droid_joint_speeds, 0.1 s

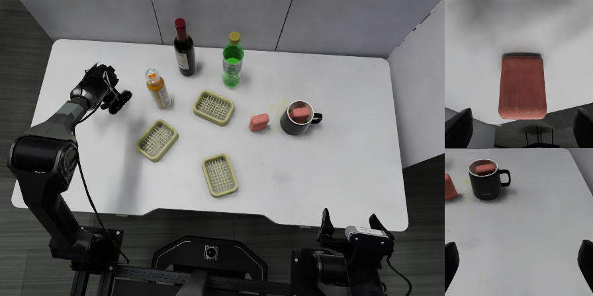R joints -1 1 -24 -4 59 0, 116 -324 224, 85 -6 -52, -5 -100 3, 99. L joints -5 116 -80 43 49 92, 453 387 101, 30 49 -82, -85 53 1, 84. Camera 41 -29 921, 30 1 -95, 8 -100 1

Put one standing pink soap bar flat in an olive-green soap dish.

[0.00, 0.00, 0.00, 0.00, 0.00, 0.00, 0.00, 0.03, 0.17, -0.07, 0.06, -0.05, -0.08, 0.14]
